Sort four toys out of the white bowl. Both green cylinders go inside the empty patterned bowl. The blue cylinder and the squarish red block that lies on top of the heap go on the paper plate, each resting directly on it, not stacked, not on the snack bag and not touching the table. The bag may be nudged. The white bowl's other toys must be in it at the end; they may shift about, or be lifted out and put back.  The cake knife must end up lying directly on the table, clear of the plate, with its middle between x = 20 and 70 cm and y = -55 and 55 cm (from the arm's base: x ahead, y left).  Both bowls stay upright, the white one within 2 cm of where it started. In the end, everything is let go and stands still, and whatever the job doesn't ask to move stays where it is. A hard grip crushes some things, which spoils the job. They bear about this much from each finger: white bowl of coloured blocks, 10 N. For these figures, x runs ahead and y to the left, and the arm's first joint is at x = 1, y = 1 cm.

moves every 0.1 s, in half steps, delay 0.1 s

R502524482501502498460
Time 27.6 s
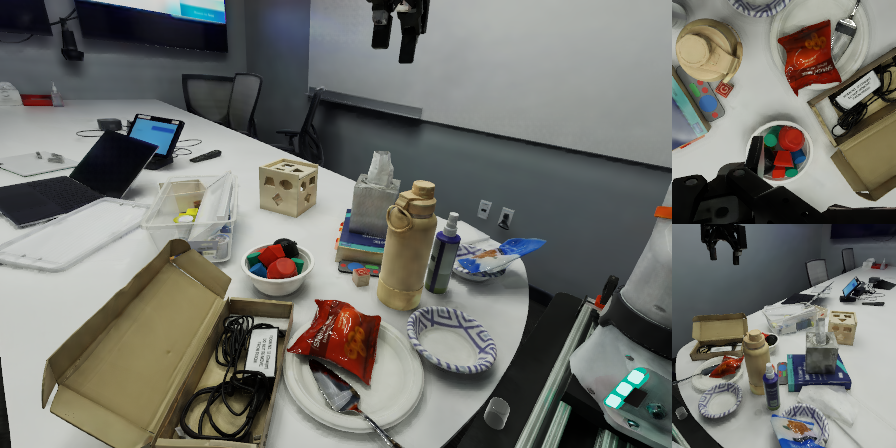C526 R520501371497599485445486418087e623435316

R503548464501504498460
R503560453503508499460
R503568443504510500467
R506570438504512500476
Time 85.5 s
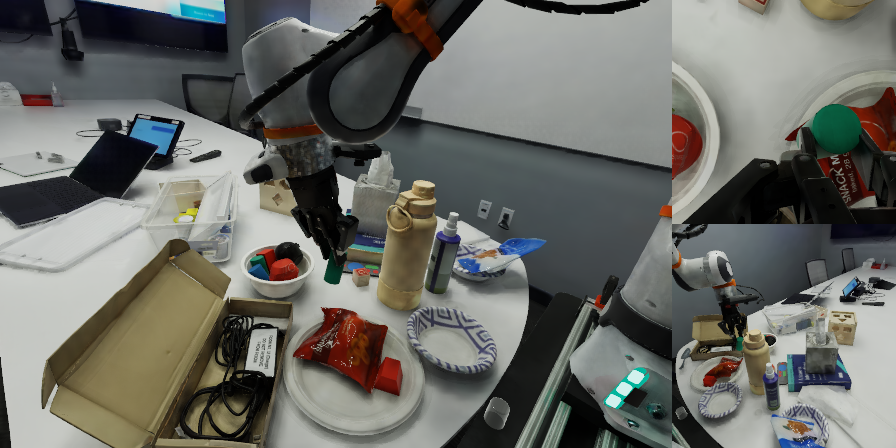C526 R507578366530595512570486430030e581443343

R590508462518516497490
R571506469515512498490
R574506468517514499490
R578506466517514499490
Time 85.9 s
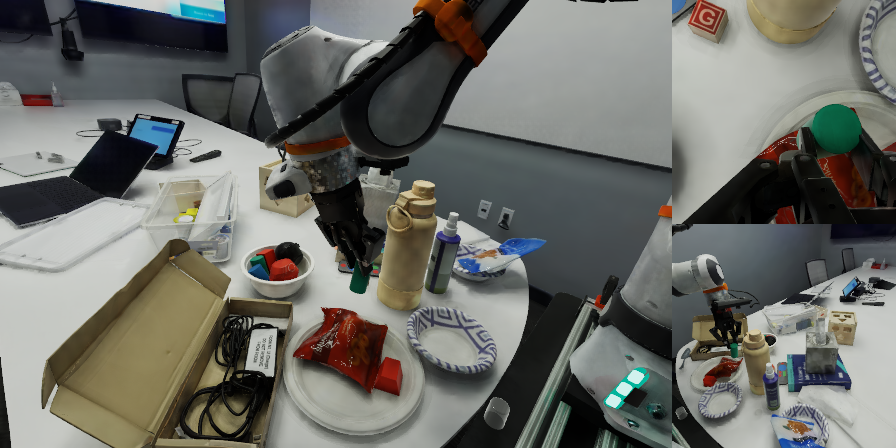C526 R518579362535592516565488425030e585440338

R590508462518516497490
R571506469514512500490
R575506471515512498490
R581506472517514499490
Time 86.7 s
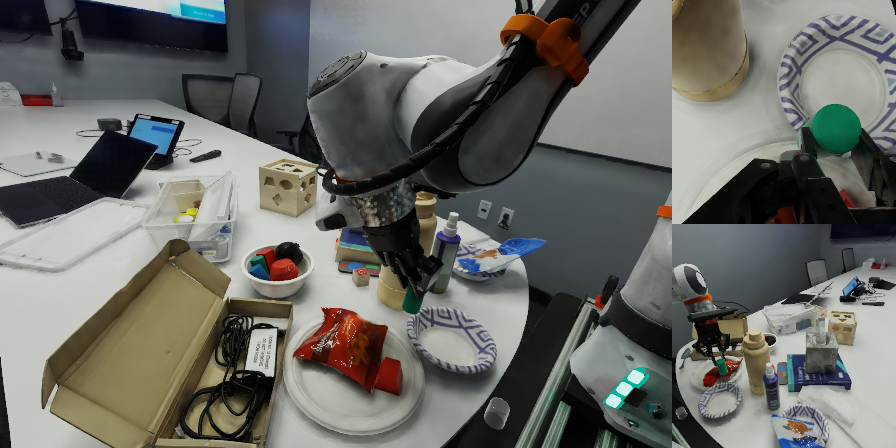C526 R540581352544587521555492417030e593437328

R597508480519516495490
R578506485518512497490
R571524488518512497490
R566542489519514495490
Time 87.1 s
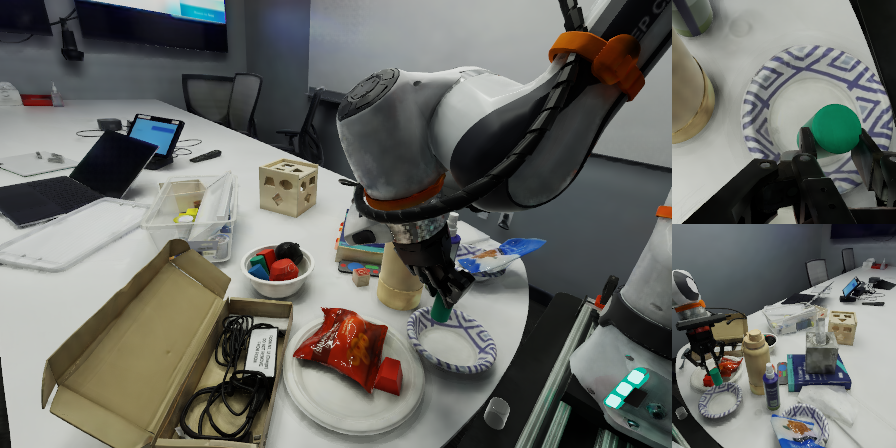C526 R551583349548585523550495414030e597436324

R566556489519514495490
R547552492515510498490
R529560492510506499490
R511562493506504501490
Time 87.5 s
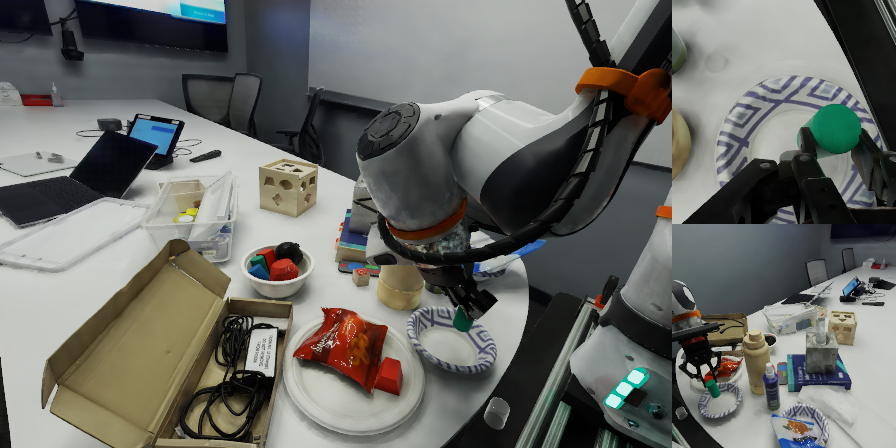C526 R560587348553580527545500411030e595436325

R504564493505504503490
R501562494
R499558494
R496550495
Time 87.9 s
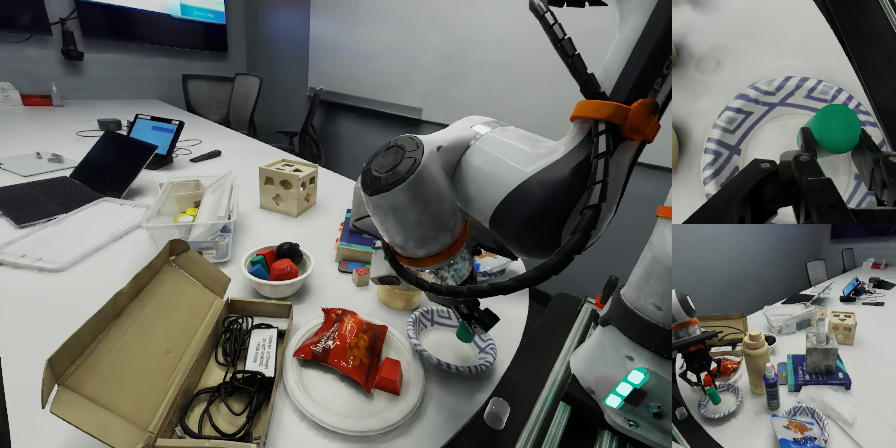C526 R562593348554579529545503411030e589438331

R495546497
R495542497500504504490
R495542497
R496542495
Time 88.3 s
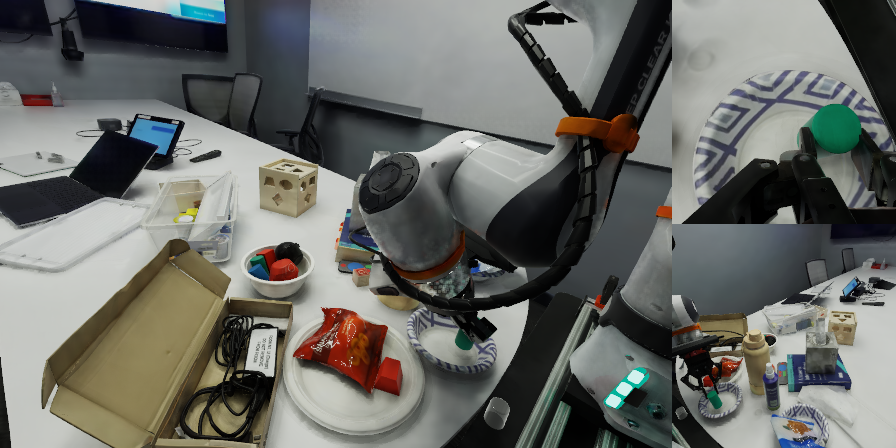C526 R563597348555579529544503410030e584440335

R494536494
R495530492
R493524493
R493522493
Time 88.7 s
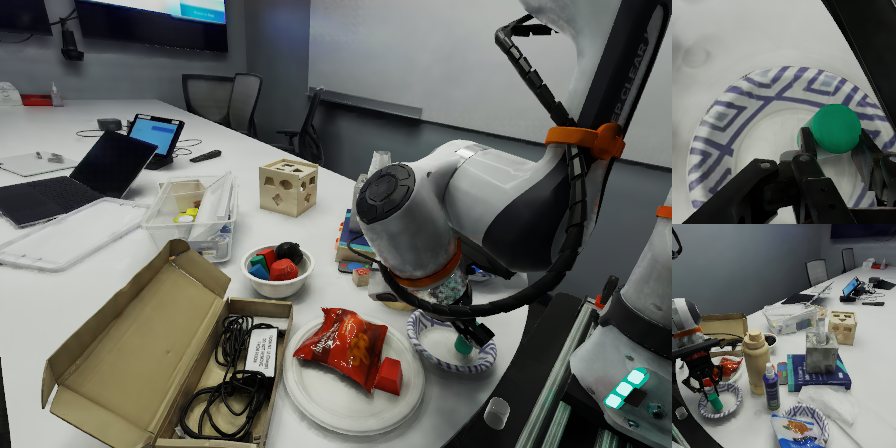C526 R563599348555578529543502410030e581441338

R493520496
R493520496
R498516496
R500512496
